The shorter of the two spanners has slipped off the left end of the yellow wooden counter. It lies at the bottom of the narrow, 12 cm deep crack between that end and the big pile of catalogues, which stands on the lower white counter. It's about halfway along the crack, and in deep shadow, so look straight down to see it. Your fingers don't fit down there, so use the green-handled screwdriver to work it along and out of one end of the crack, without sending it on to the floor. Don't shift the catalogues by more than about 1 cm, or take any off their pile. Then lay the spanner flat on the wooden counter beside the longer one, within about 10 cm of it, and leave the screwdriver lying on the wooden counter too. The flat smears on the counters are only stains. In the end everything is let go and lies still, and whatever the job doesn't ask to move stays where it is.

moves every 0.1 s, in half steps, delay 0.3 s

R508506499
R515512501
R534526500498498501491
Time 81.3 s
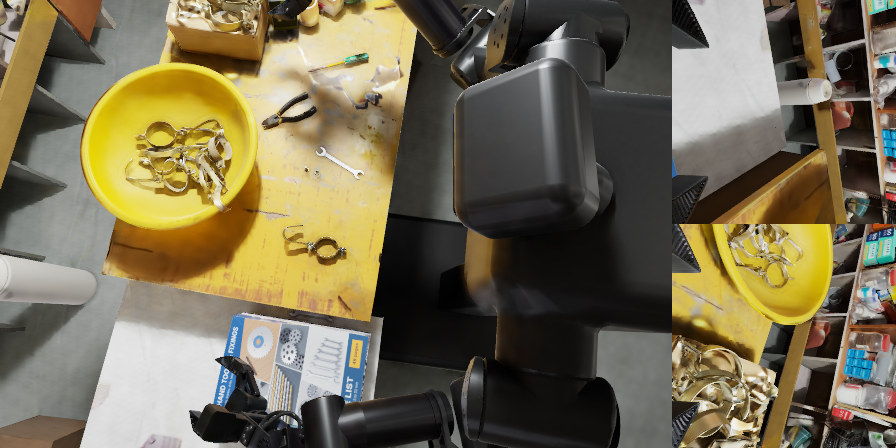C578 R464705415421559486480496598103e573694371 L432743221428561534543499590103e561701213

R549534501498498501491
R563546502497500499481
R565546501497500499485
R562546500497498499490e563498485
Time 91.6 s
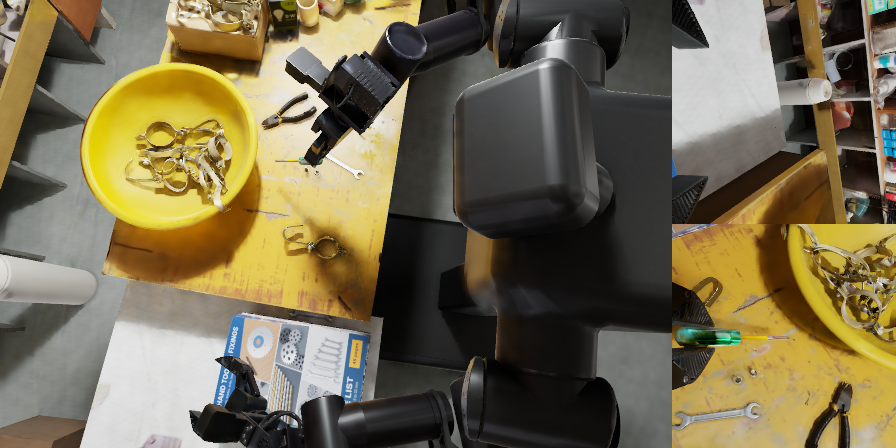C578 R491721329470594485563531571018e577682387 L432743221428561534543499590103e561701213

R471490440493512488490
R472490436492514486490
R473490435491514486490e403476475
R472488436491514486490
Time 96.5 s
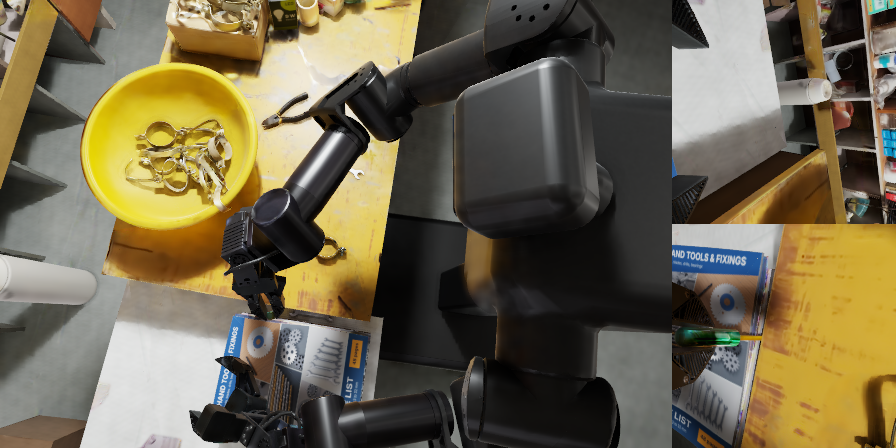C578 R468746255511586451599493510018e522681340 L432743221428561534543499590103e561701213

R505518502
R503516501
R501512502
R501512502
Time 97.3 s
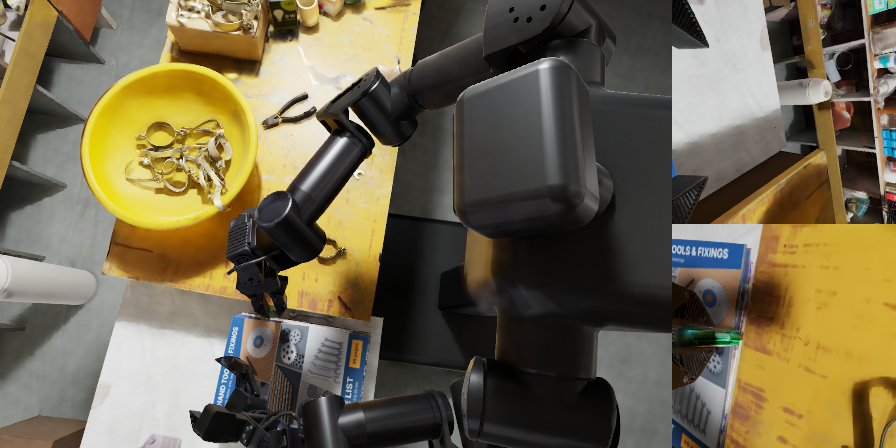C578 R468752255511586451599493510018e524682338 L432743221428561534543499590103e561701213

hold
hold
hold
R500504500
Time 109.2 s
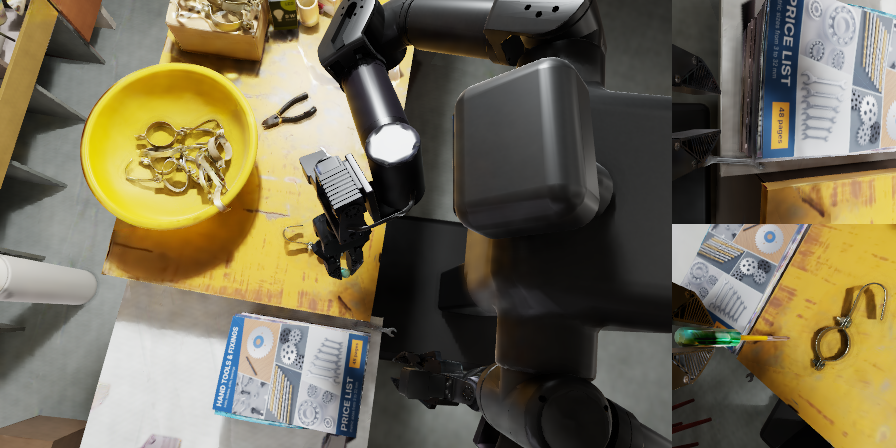C578 R506714275505593463593510537018e520668370 L535756223453588507515500599032e619640187

R494500575512484519490 L501502502
R497504578512484521490 L501504504
R500506568512484519490 L500506504500502500500
R501508570513484517490 L496510512
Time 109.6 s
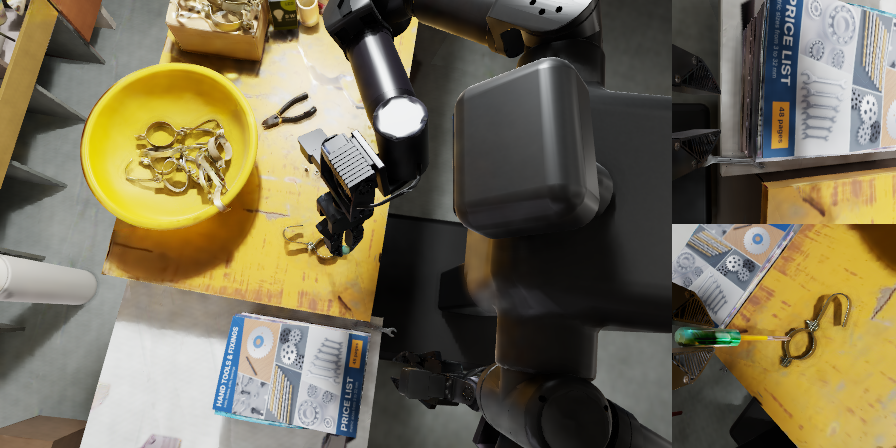C578 R506714288498595469587517547018e523660381 L535756224454588507515500599032e619641187

R500506575513482518490 L496514517500504500500
R500506573511486517490 L498514518
R502508572510486515490 L497518520500504500500
R500508575513484517490 L500524528500506500500
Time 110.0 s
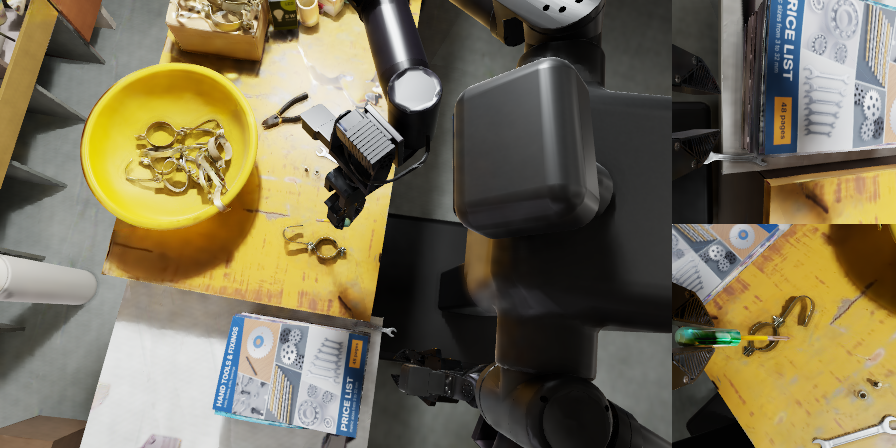C578 R506715300489596475578524557018e530653392 L535757225454588508516500599032e619642187

R502508572513486517490 L498524529500506500500
R503508571511486517490 L496526529500506500500
R503508576511484517490 L494528530500506500500
R502508572512486515490 L495526527500506500500
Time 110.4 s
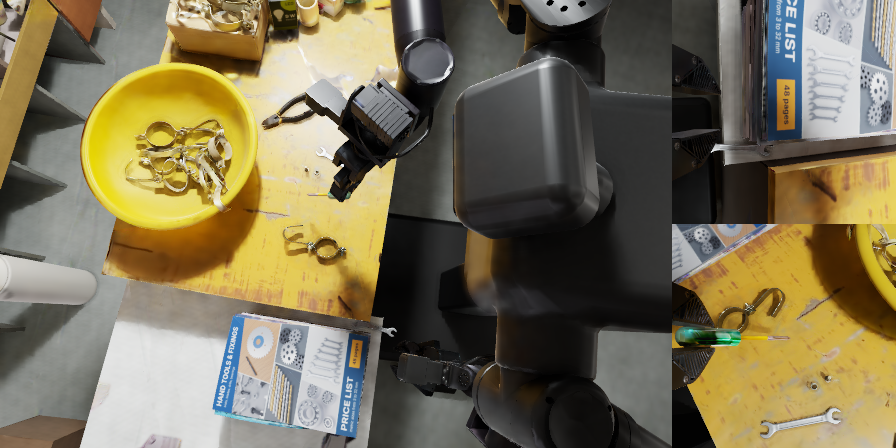C578 R506716315479596481567529569018e545643405 L536762230455589510520500598032e617648187

R502508572513486517490 L493526526
R501510577512486519490 L494526524501504502500
R504514578512488515490 L493524522
R506518577511488513490 L492524518
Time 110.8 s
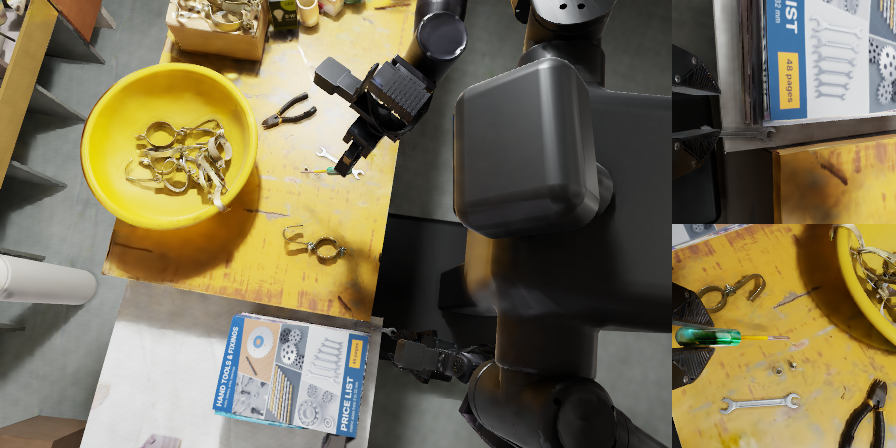C578 R507717326470594484555531578018e562637411 L535766235455589511523499597032e616653188

R503518576510488515490 L489524517500502500500
R507522581512490515490 L489524515
R513528579512490515490 L488524513
R516530575511488513490 L489524511
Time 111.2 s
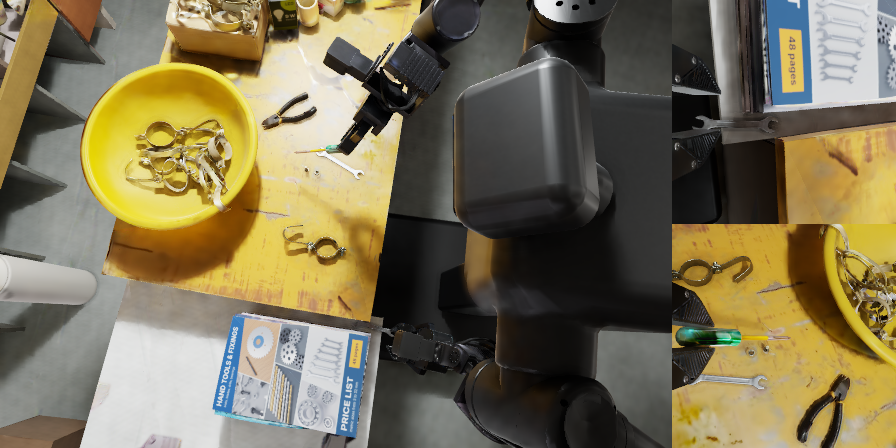C578 R507720342459590486540532586018e584631413 L535772239455589512525499597032e614659190

R520534576511488511490e548462486 L489524511
R512522553507494506490e522470492 L492514507
R516526554508494505490 L492514507
R514526559509490512490 L490518508
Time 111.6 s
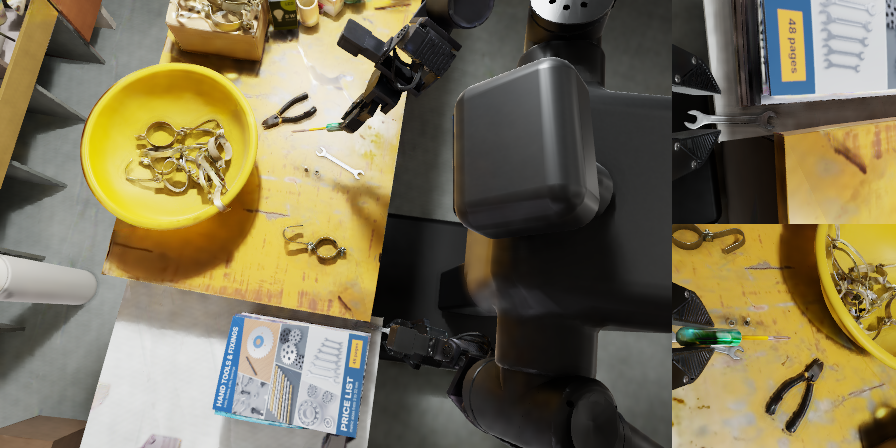C578 R509724355449585487527530592018e598626410 L533777241456589512526500597032e612664192

R521536578511490511490 L489522511
R516526554507494506490 L490512508
R516524554507494508490 L492510507
R512526560509488512490 L494510507
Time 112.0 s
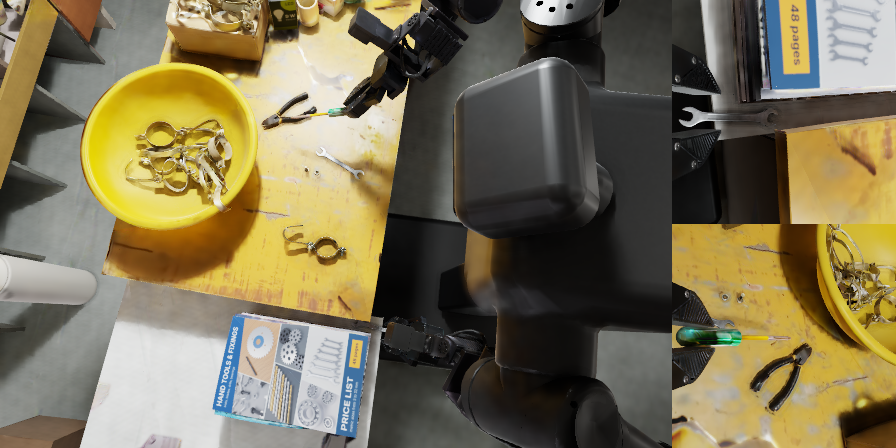C578 R511729366444582488518526595018e603621408 L532781242456589512526500597032e611667194

R521536578511490511490 L494512507
R515524552507494508490 L493508505
R517526551507494506490 L493506505e488508492
R514526559509488512490e486502508 L495504504e490506491
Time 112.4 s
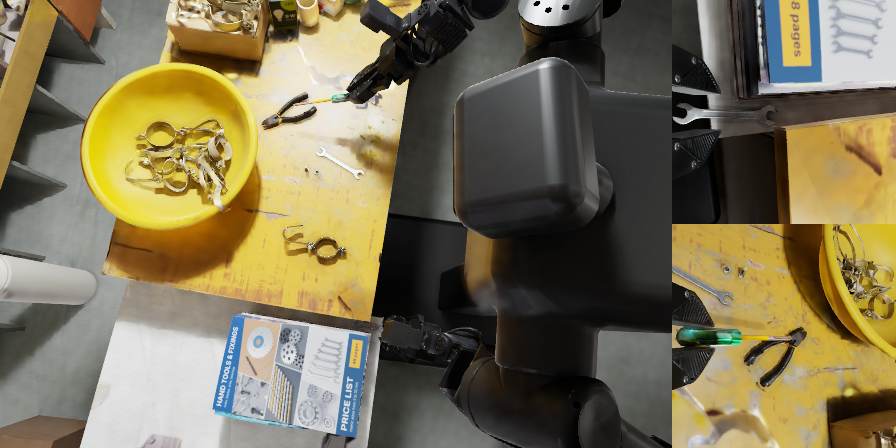C578 R512733377438577487509523597018e606620407 L532783243456589512526500597032e610669195

R517534575511488513490e478508510 L494504500
R518528547507492506490 L496502500
R518528549507492506490
R513526557507488512490
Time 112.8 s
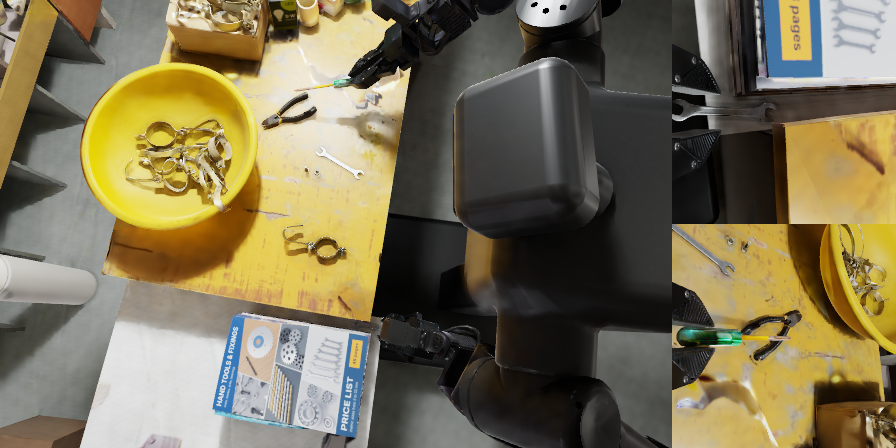C578 R514737388432572487500518598018e605621407 L531784244456589512526499597032e609670194

R517536575511488513490
R512526549509492507490
R512528544507490508490
R510530554507486512490
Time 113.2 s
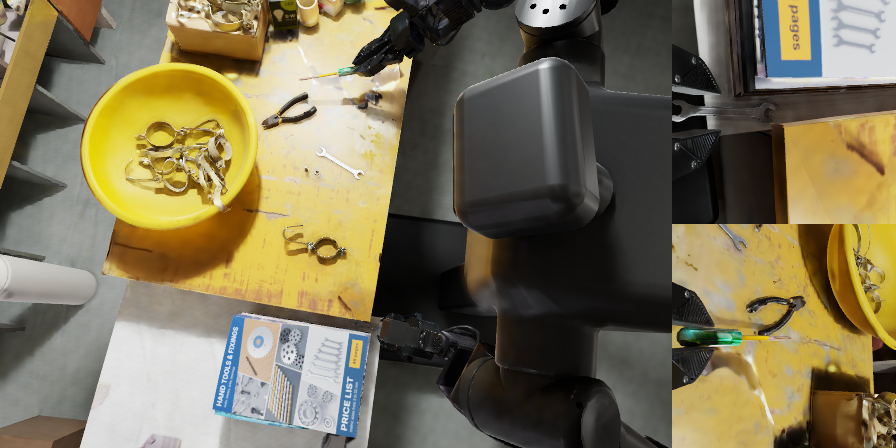C578 R517742399427567485492513599018e600625409 L531784244455589512526499597032e609670194

R514538561510488509490
R514544548510488509490
R513550540509486512490
R519558516508486505490 Le495500491
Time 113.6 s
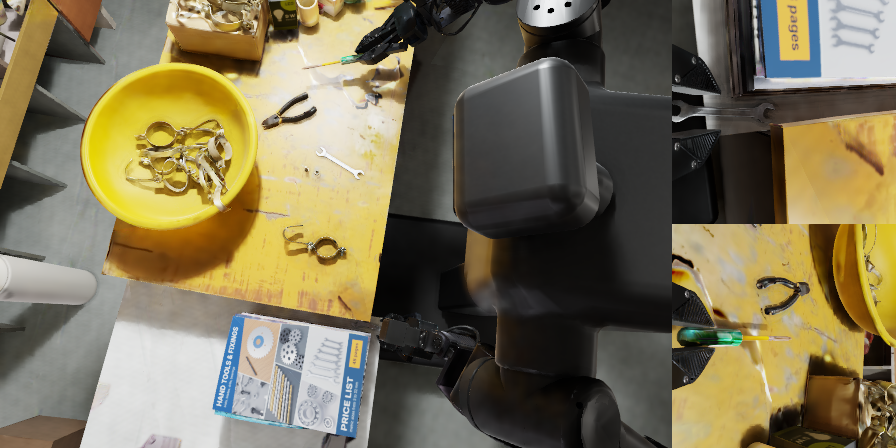C578 R519746407424562483485508599018e592632411 L531784244455589512526500597032e609671194

R521556494506488500490 Le495500491
R515538494502492499490
R507524495
R503512497502498499528e507512495
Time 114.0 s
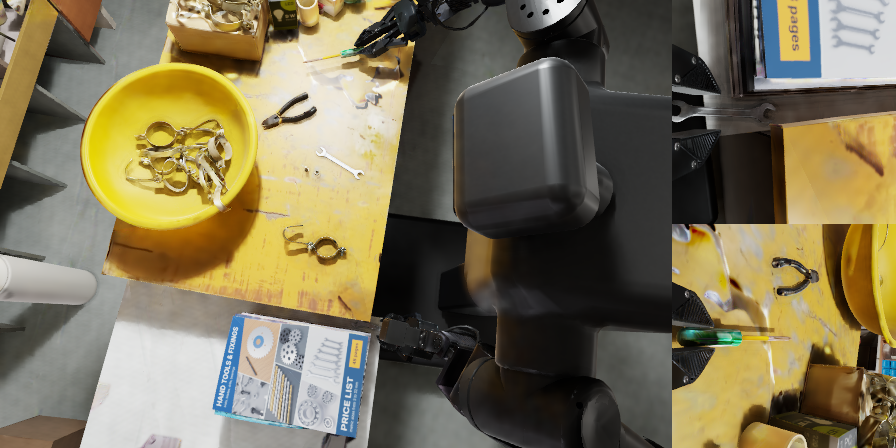C578 R520755415420557482478501598018e577647411 L531784244455589512526500597032e608671194

R501504497502498499528e508502499
R498500507503502501524
R500500506500500500510
hold
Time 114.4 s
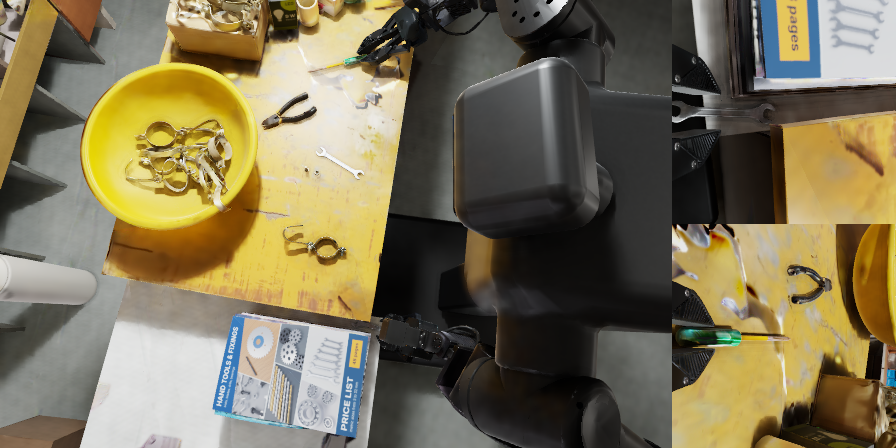C578 R521758413421557479475501597028e576651409 L530784244455589512526500597032e608671193

hold
hold
hold
R504484500
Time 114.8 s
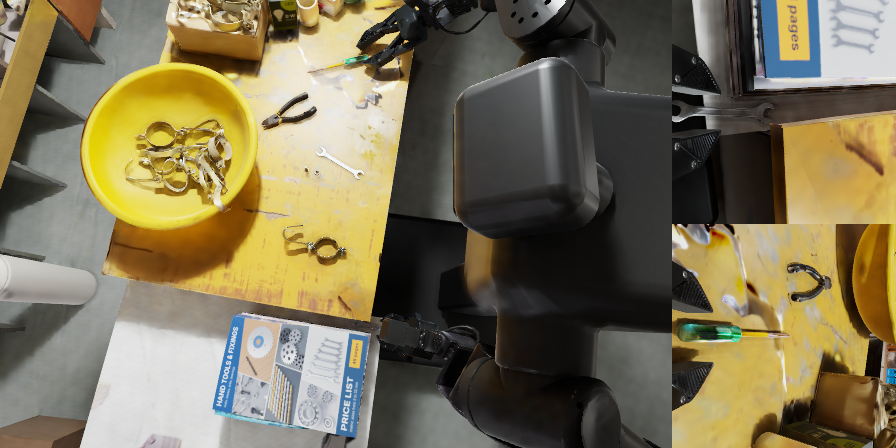C578 R521758414421557479475501597044e577650410 L531784244455589512526500597032e608671193

R510466503
R514444510501502502517
R517430511501502502517
R511438511501504502513
R505440513501504504526
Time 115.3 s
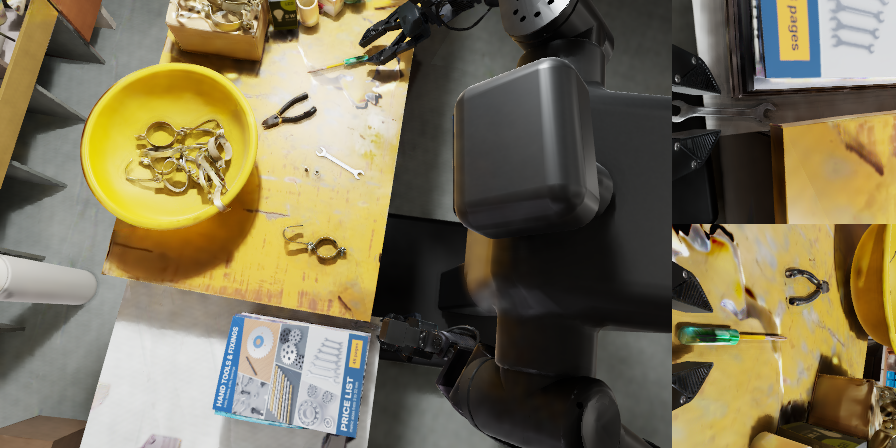C578 R522754414421558479474501597046e579646411 L531784244455589512526500597032e608671193

R502444506499502503522
R504448509499502503516
R500456506500502504506
R501466502
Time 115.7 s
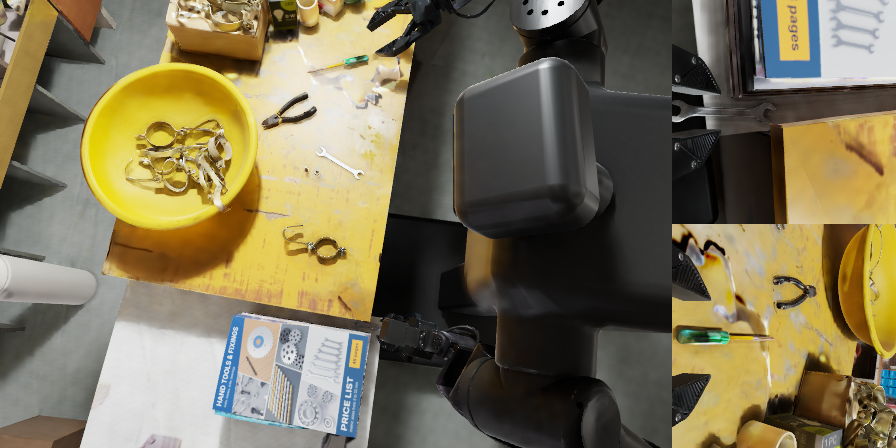C578 R526743415421558480475500597071e589634412 L531784244455589512526500597032e608671193

R503474501500500500521
R502478499500500500521e506480498
R502480499499500503517e500484500
R507486497498500501507
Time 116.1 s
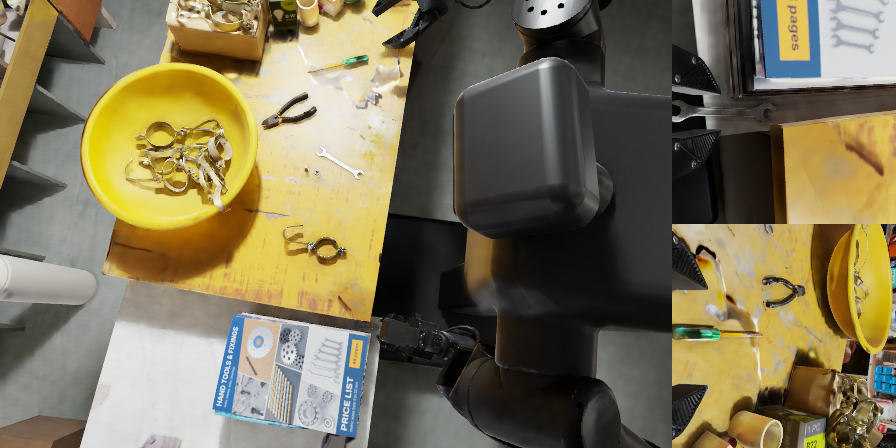C578 R528736416421558480476500597083e597627410 L531784244455589512526500597032e608671193

R506488498
R504486499
R501488497
R502492499
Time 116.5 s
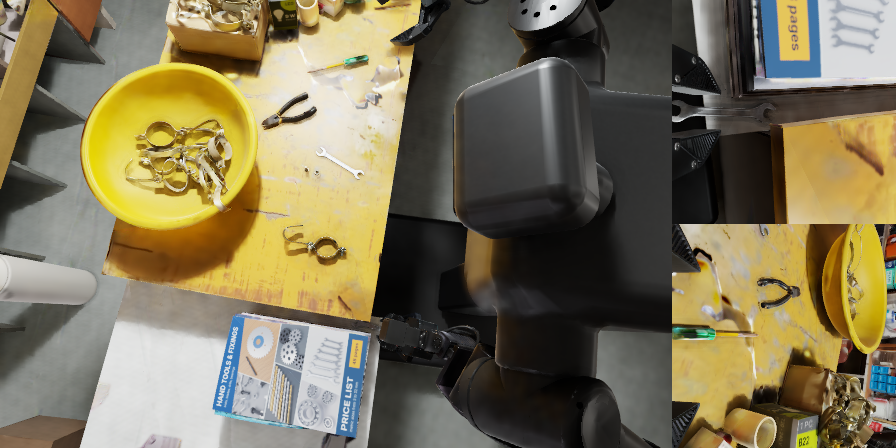C578 R528732417420557481476500597103e599624410 L531784244455589512526500597032e608671193

R501496497
hold
hold
hold
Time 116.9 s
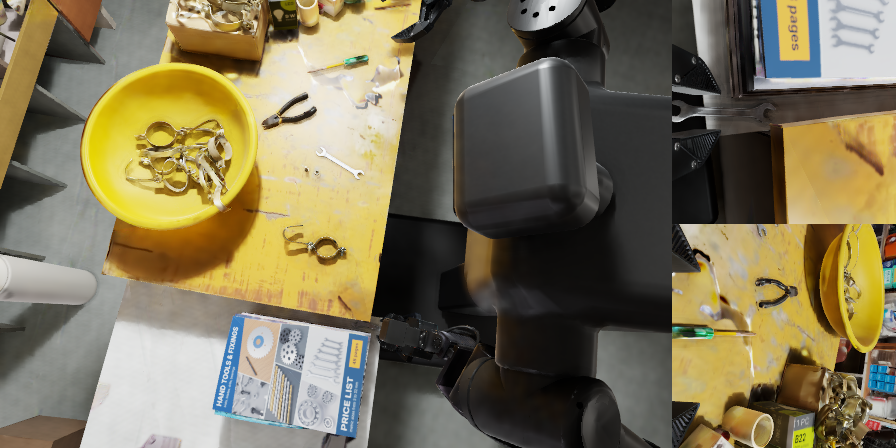C578 R529730417420557481476500597103e600623409 L531784244455589512526500597032e608671193

hold
L498506501
L496512501499502496500
L496510501
L493508503
L494512502499500498500
L497510503
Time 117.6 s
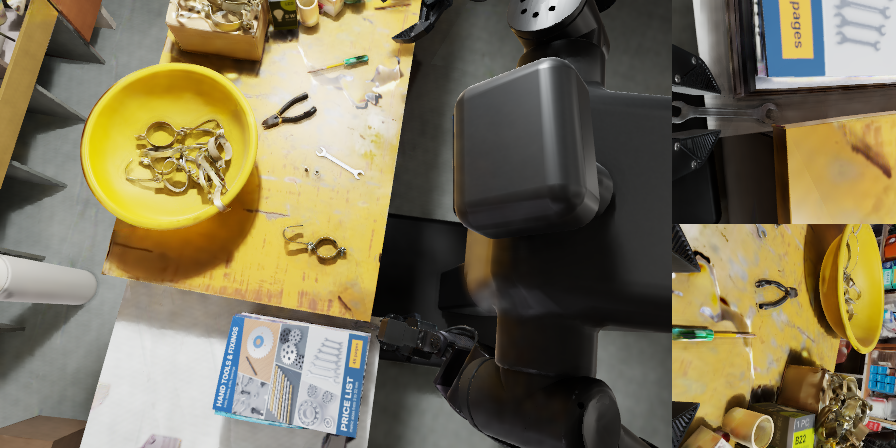C578 R529730416420557480476500597103e600623409 L530785244457589512526500596032e607672193

L497508503
L499512503
L499510503
L498506505
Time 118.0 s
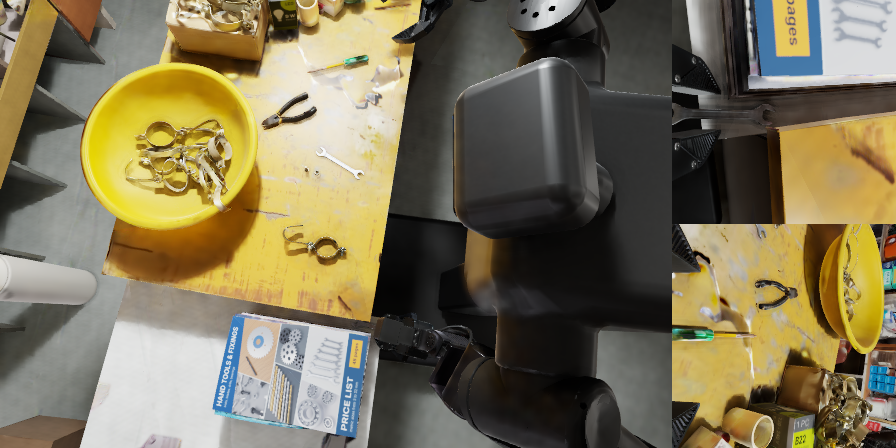C578 R529730416420557480476500597103e600623409 L529787244457590511527500596032e606674194

L498506505
L499506503
L497506503
L500500500
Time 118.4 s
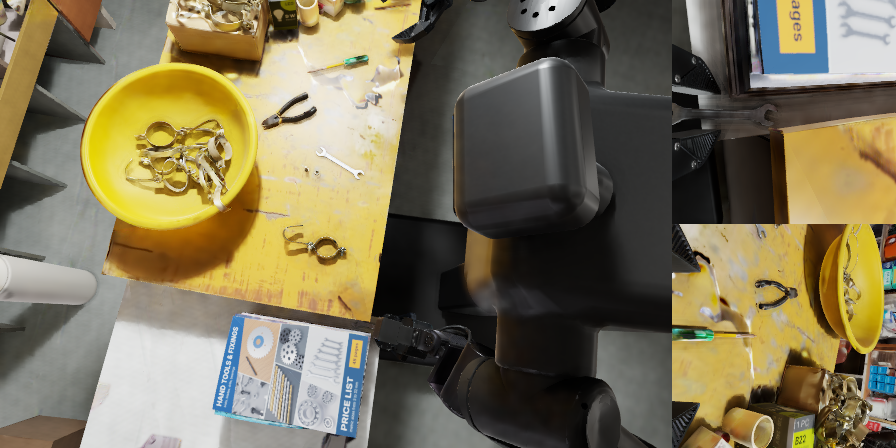C578 R529730416420557480476500597103e600623409 L529789244458590511527500596032e605675195

hold
L500498500
hold
hold
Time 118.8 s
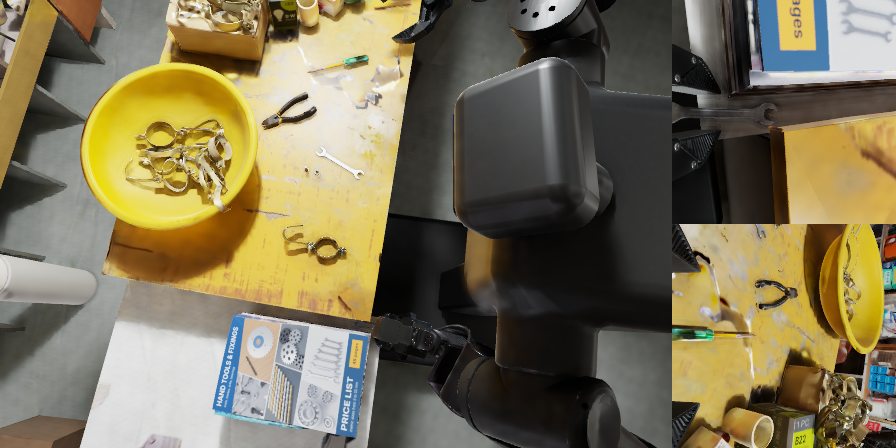C578 R529730416420557480476500597103e600623409 L529789244457590512526500596032e605675195

L500498500
L500498500500500500468
L502498499500500500468
L502500499500500500477
L502500499500500500491
L500500500500500500491
L500500500500500500491
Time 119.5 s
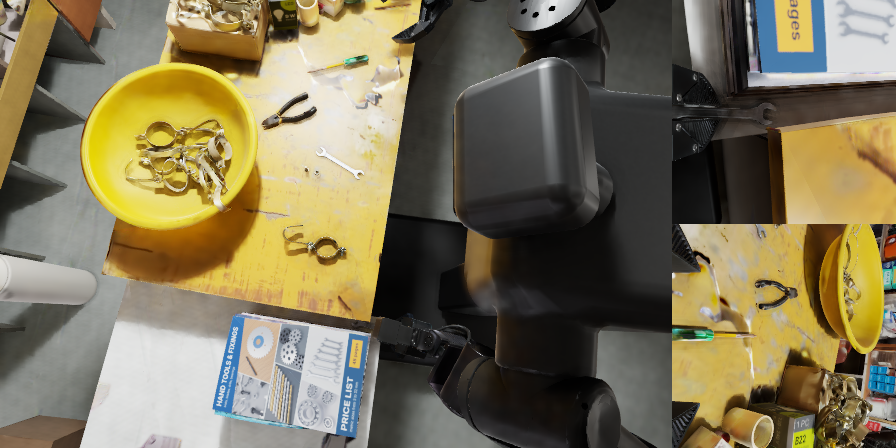C578 R529730416420557480476500597103e600623409 L529789244457590512526500596009e605675195

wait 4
L500494500
L500488500
L500480500
L499478498
L499486498
L499496498
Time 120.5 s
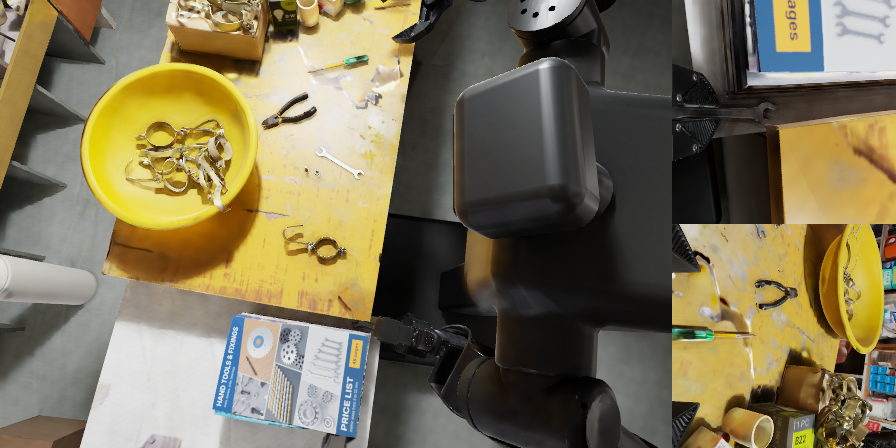C578 R529730416420557480476500597103e600623409 L529787245457590512527500596009e606674195

L502500499
hold
hold
hold
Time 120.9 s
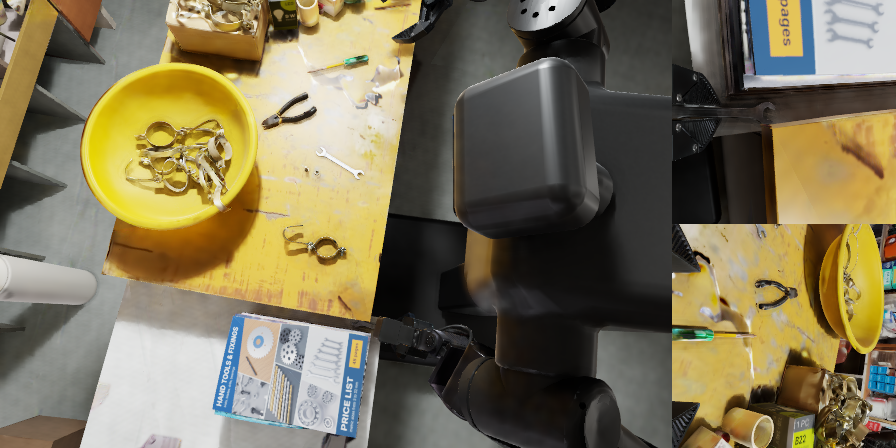C578 R529730416420557480476500597103e600623409 L529785244457590512526500596009e607673194

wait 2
L506496500
L513494500
L526488496
L537484495
L552476495
L560472495
L555456494499502498491
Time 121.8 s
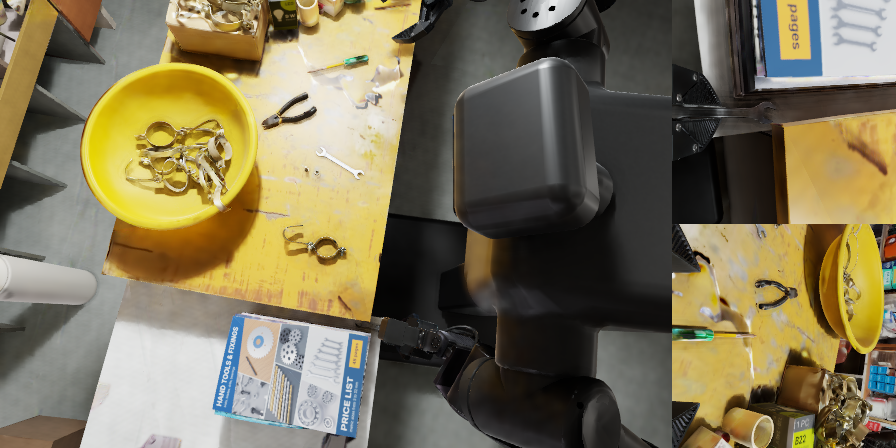C578 R529730416420557480476500597103e600623409 L533783244457589512526500596009e609669192

L547444495499504498491
L527422498500506500491
L518408497500506500491
L504404505500508500491
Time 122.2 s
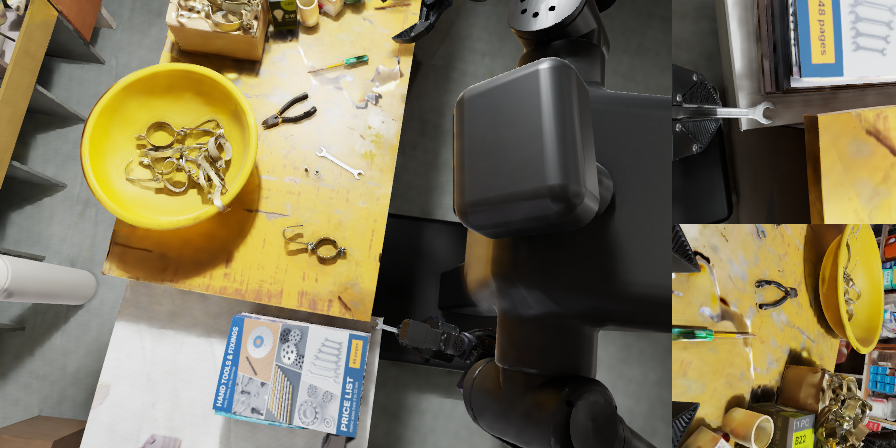C578 R529730416420557480476500597103e600623409 L542775243457590512528500596009e613659188

L498408511502510499491
L478426532502512499491e500486494
L466446547500514500491e497528510
L450466561503510503491
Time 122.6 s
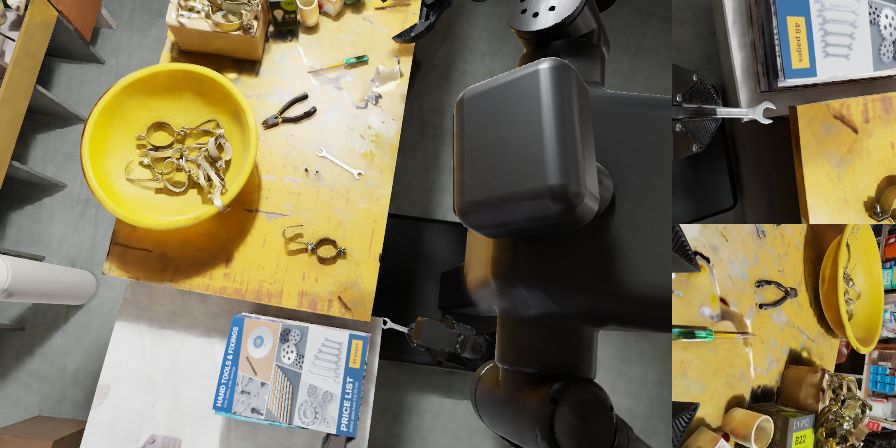C578 R529730416420557480476500597103e600623409 L543756244458589515533500594009e614650183

L444480566504510505491
L442490567501510504491
L455490545502506506491
L451488546504504505491
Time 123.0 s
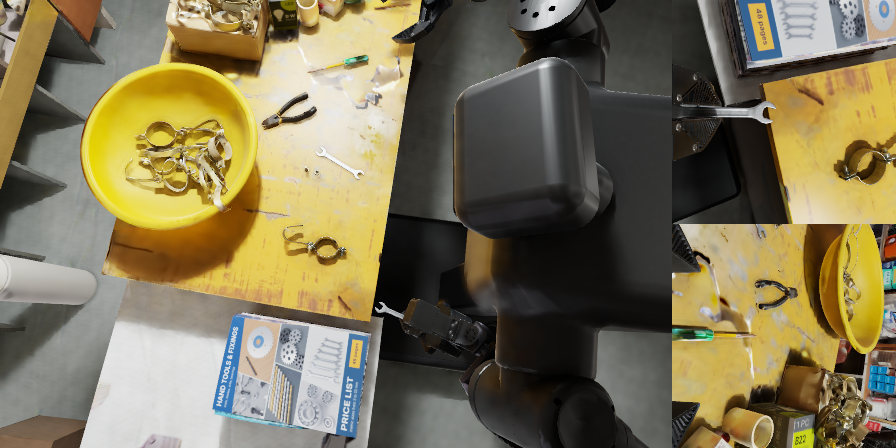C578 R529730416420557480476500597103e600623409 L538750254461590518542500591009e612656185

L458494552503508501491
L440488568504510505491
L453490545502506506491
L456492547504506505491
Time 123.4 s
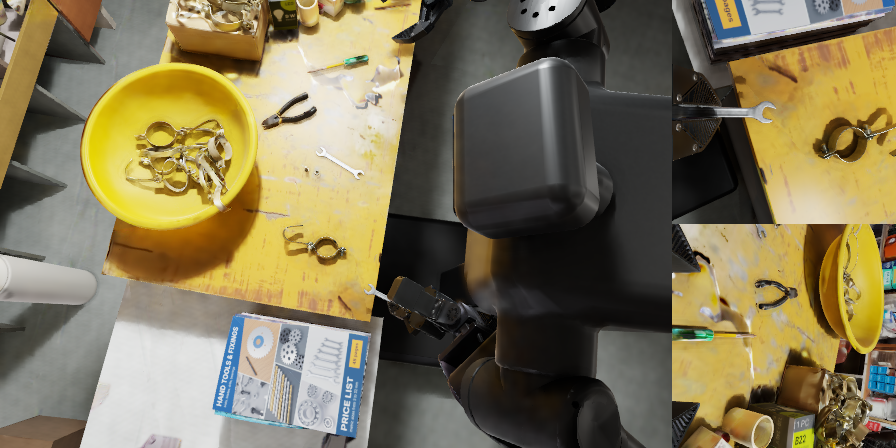C578 R529730416420557480476500597103e600623409 L531749263462590520547500588009e607670192

L458496554503508501491
L446492567503510503491
L456490549503506503491e449550541
L457492546501506504491e445546540
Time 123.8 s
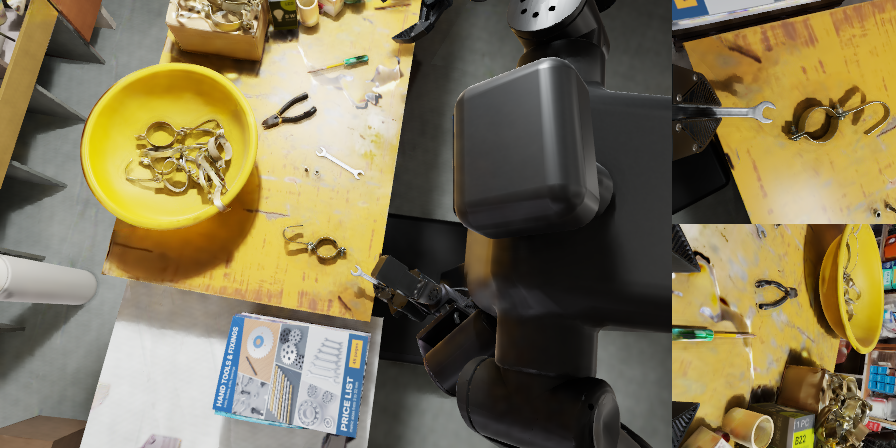C578 R529730416420557480476500597103e600623409 L524749272463590523553500585009e600682201

L453496550499508503491
L444490568503510503491
L458490548503506503491
L458494541501506502491
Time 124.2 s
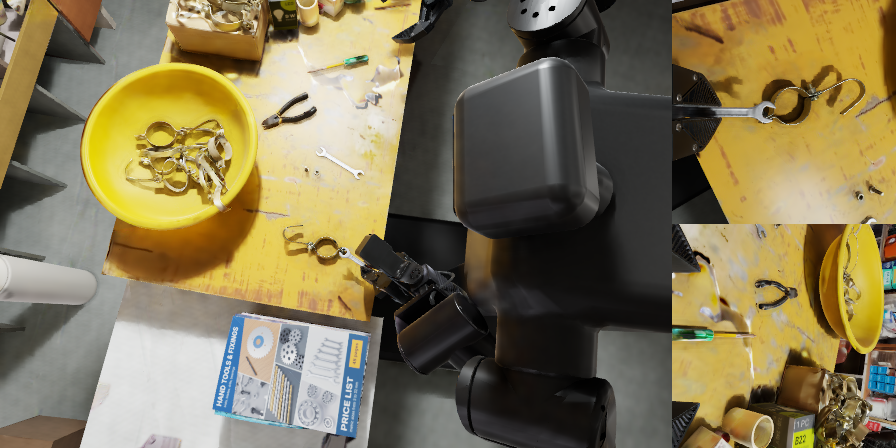C578 R529730416420557480476500597103e600623409 L518748280464590525557500582009e591691208

L454496549500510500491
L435496554500510504491
L449496536500506504491
L471496547
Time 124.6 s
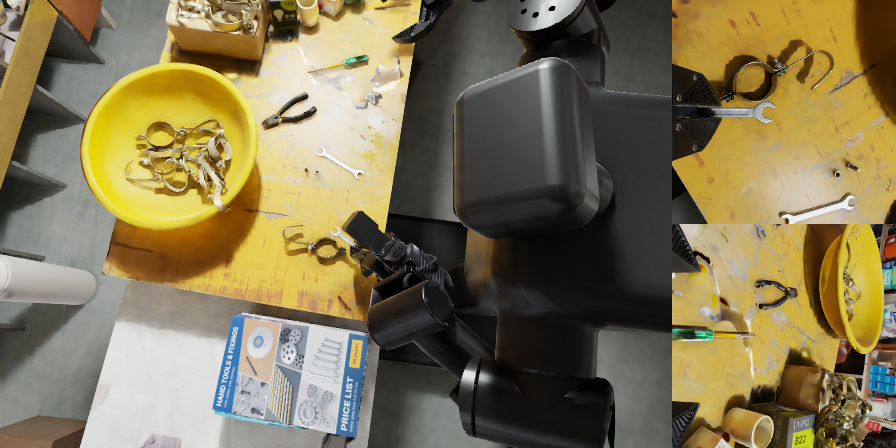C578 R529730416420557480476500597103e600623409 L513747291466589529562498578009e578698216

L475500563501502502491
L477498569501504502491e445506542
L492500569500498500491e458504537
L503508570500492500491
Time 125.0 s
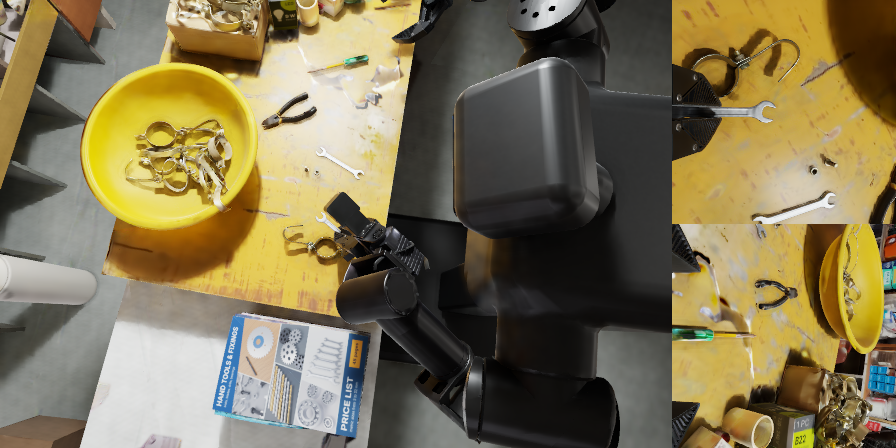C578 R529730416420557480476500597103e600623409 L504748301466589530565500576009e564702222

L516508571502492499491
L527512565499490498491
L528516558499490498491e496498529
L533516554501490497491e489498517
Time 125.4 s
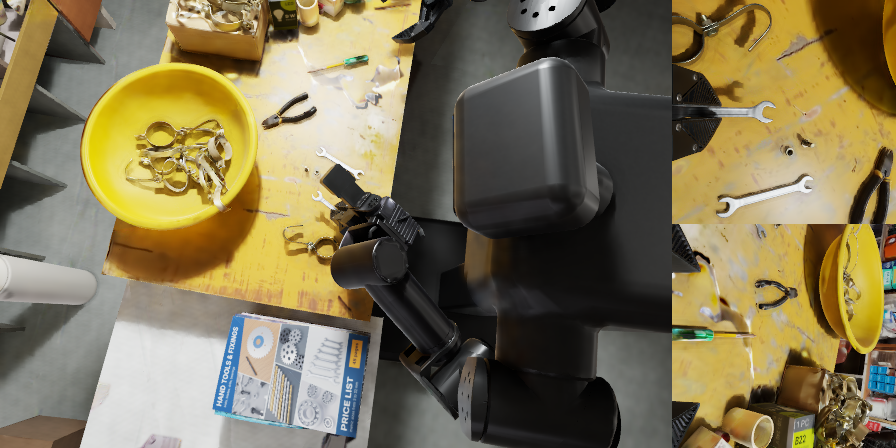C578 R529730416420557480476500597103e600623409 L503749313464589528563501578009e559702229

L516512530
L512514519500496500491
L508514521
L512516521499496498491e484500504
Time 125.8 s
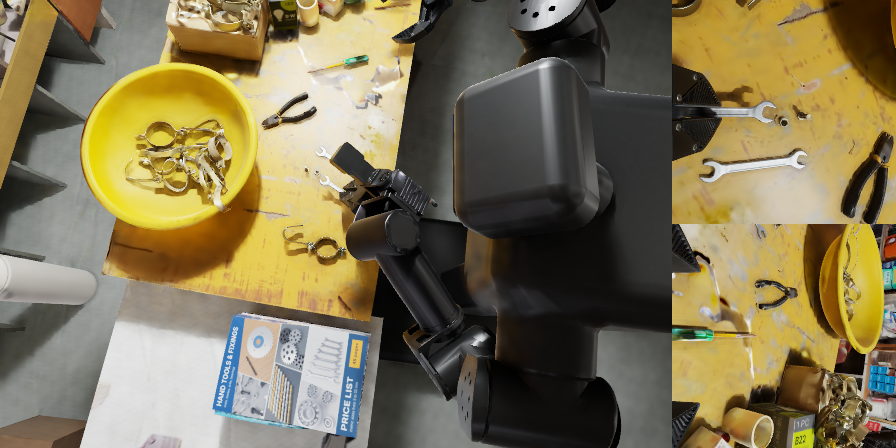C578 R529730416420557480476500597103e600623409 L509752323463590525557501582009e559702235

L509512518e479500501
L499512509
L496514501
L498516501
